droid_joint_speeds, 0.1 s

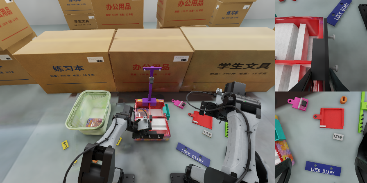R joints -24 75 94 -82 -1 -2, 251 -309 293, 42 -17 -89, -37 -93 -1, 98. L joints -12 82 52 -49 48 73, 229 22 125, -3 -76 -65, -100 2 2, 24. Camera -71 69 822, 68 1 -73, -1 -100 -2

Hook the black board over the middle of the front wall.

[0.00, 0.00, 0.00, 0.00, 0.00, 0.00, 0.00, 0.00, 0.03, -0.08, 0.10, -0.01, 0.00, 0.88]
